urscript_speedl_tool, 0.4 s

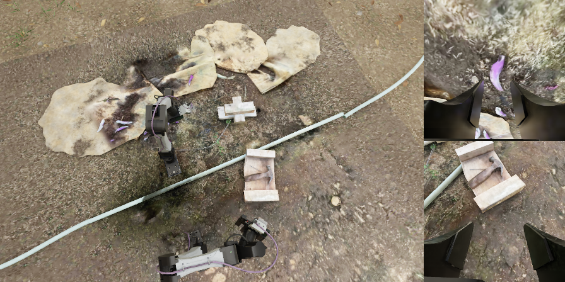R 200 1137 2, 45 43 78, 86 1 -51, 86. L -256 1343 620, 19 98 3, 27 -2 -96, 46. Camera 1512, 0 94 33, 100 0 0

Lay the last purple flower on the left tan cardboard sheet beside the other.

speedl(in_tool([0.000, 0.000, 0.000, 0.00, 0.00, 0.00]), a=5) # right
rq_move(0) # right
speedl(in_tool([-0.005, -0.001, 0.029, 0.00, 0.00, 0.00]), a=5) # left
rq_move(119) # left
